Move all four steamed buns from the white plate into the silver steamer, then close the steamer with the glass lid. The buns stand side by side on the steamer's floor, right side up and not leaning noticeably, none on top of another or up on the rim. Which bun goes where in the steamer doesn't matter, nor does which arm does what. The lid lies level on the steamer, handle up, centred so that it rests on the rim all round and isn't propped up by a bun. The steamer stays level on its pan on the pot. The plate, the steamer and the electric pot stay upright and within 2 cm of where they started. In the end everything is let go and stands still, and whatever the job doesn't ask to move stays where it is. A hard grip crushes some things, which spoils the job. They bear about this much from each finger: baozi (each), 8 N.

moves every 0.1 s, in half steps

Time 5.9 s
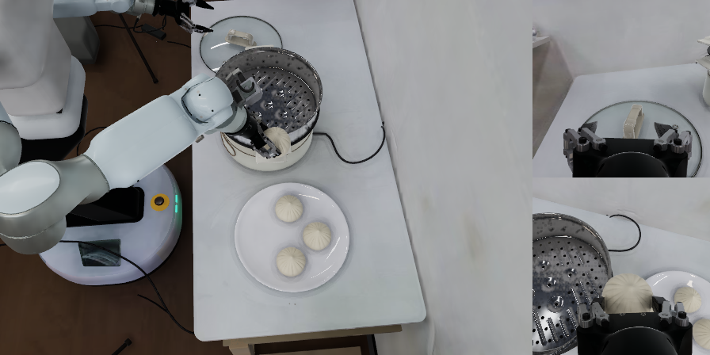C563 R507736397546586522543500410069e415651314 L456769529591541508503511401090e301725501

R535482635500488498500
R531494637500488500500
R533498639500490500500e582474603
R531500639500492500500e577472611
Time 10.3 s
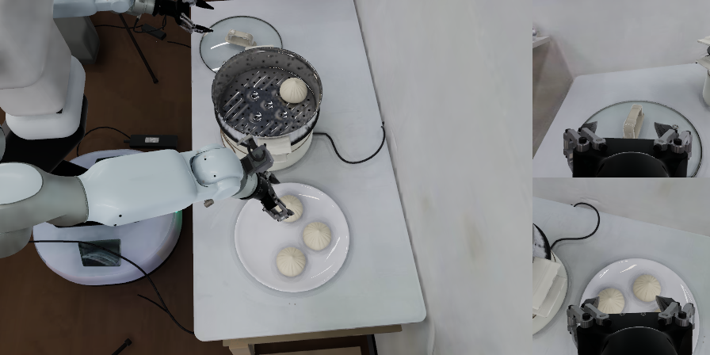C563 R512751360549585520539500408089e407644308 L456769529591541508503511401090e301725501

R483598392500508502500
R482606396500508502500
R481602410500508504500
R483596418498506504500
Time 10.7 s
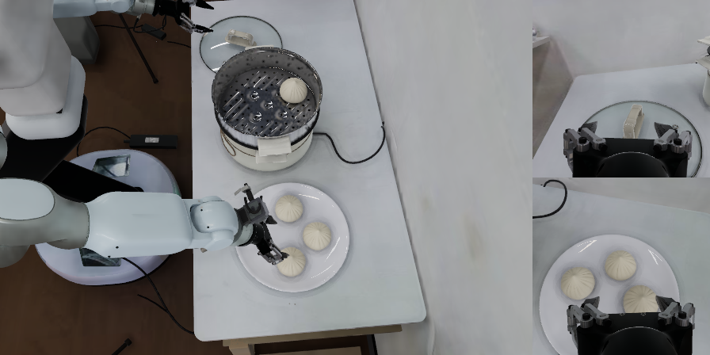C563 R511769341550585518534500406089e406649307 L456769529591541508503511401090e301725501

R487574441
R487558457
R494530479
R495514494
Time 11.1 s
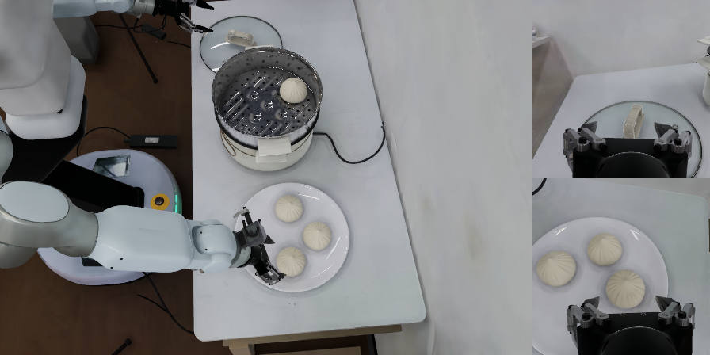C563 R509778333549586517534499406089e408653308 L456769529591541508503511401090e301725501

R498504502
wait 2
R508518505
R519534508
R525548512
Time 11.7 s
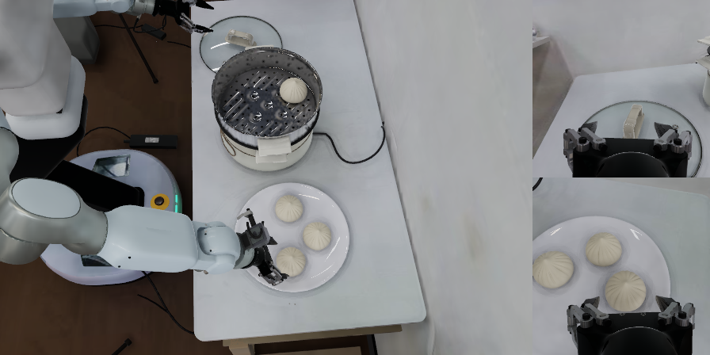C563 R512782334549585517533500406089e411655310 L456769529591541508503511401090e301725501

R529554514
R523550512
R519542512
R513530509
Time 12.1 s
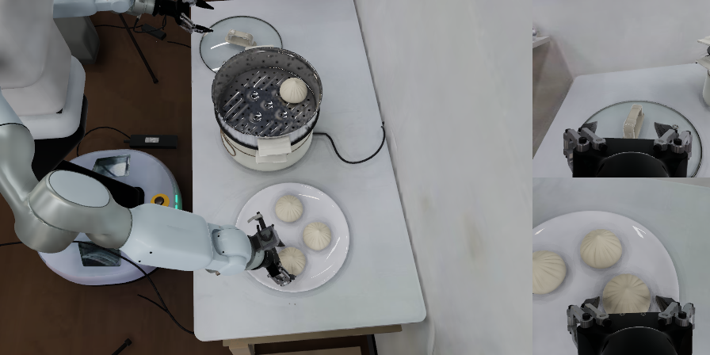C563 R517791336549586517534500406089e418661316 L456769529591541508503511401090e301725501

R511522509e509524511
R506512504500502500482e502516502
R500504502502502500482
R498500500500500500487
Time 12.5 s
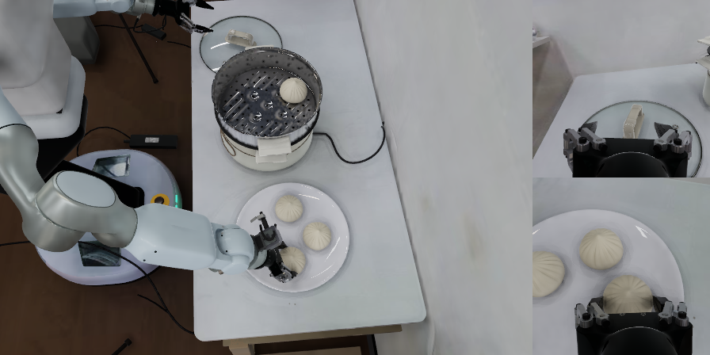C563 R518793337549586517533500406074e419663317 L456769529591541508503511401090e301725501

hold
hold
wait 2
R500498498500500500495
R500498498500500500495
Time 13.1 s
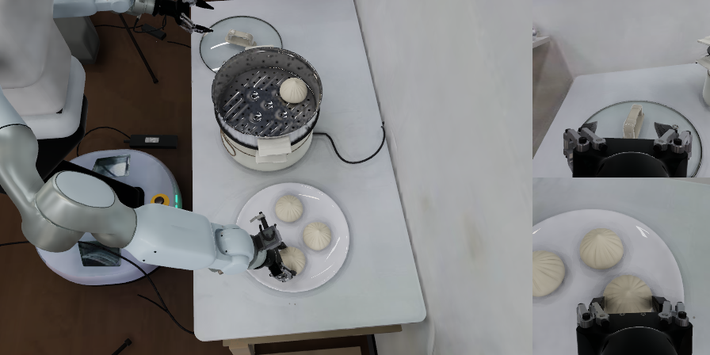C563 R518793336549585517533500406070e419663317 L456769529591541508503511401090e301725501

R500488500
R500480500
R502458502
R502442502
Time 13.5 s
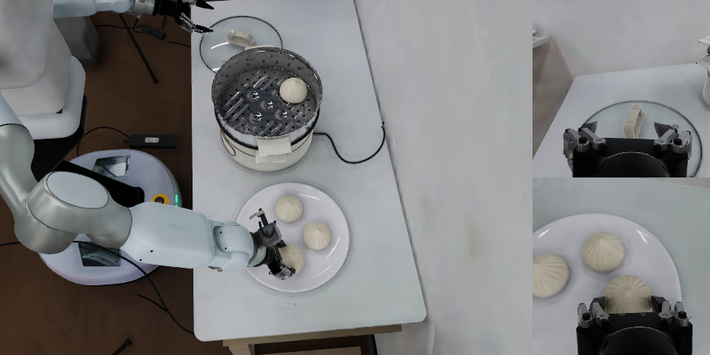C563 R517788337548586517534500406069e417660315 L456769529591541508503511401090e301725501

R503426514
R500420524
R500432530e470478477
R502446526e477488482
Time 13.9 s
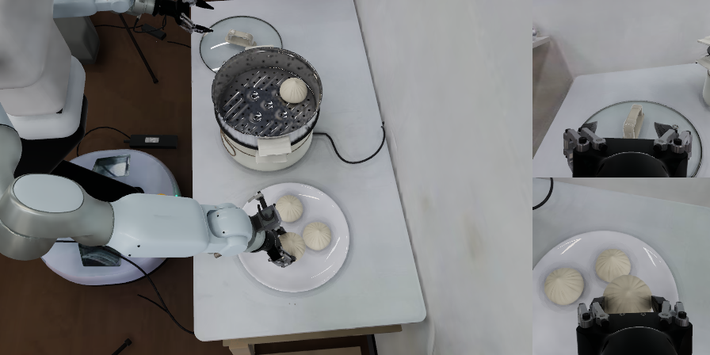C563 R516774341548586517534499406069e412654311 L456769529591541508503511401090e301725501

R503470516
R503488506
hold
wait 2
R497482516
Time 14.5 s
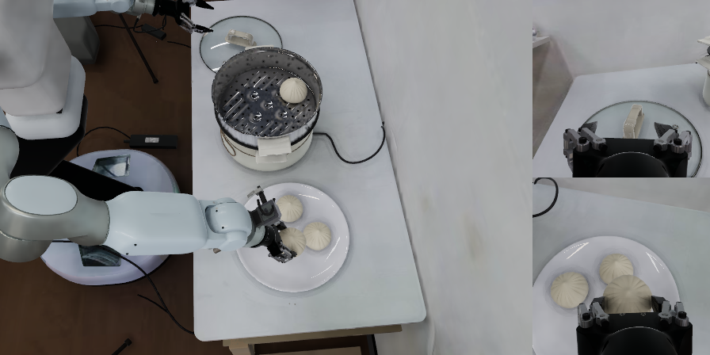C563 R516772343549586517533499406069e411653310 L456769529591541508503511401090e301725501

R495466532500498500500
R495438558502492498500
R494422570502490498500
R493408586502488498500
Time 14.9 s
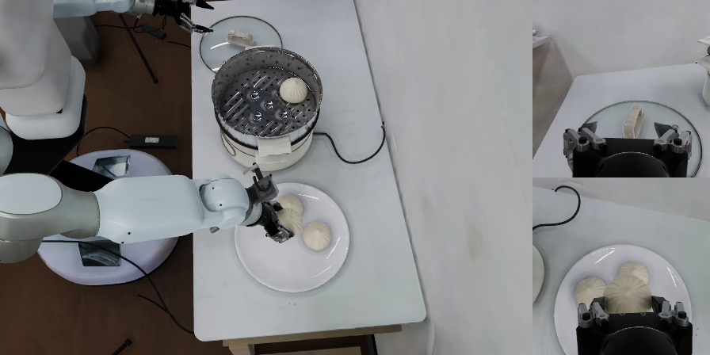C563 R514760354547586519538500408069e409649309 L456769529591541508503511401090e301725501

R490404598500486498500
R489408609500484498500
R489416615502482498500
R486428623502480498500
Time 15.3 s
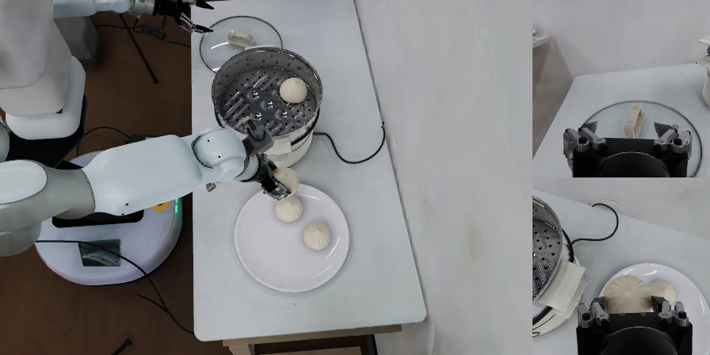C563 R511744375545586524548500412069e410643310 L456769529591541508503511401090e301725501

R484438627500480498500e535454535
R481454633500478498500e544454546
R481464633498478498500
R479480635498480500500
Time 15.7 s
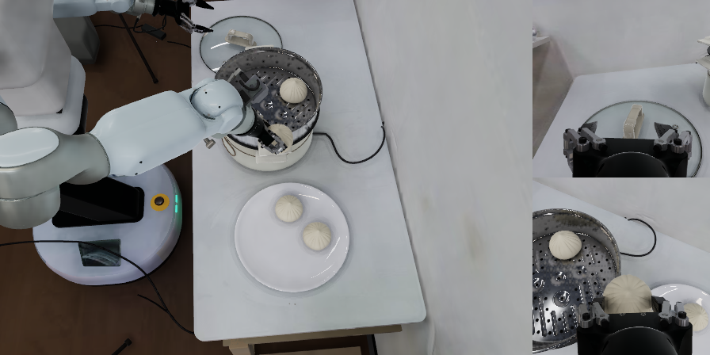C563 R507735400542586530559500419069e418636319 L456769529591541508503511401090e301725501

R476488641500480500500
R474498642500482500500
R472504640500484500500e561474585
R472504642500484500500e558472595
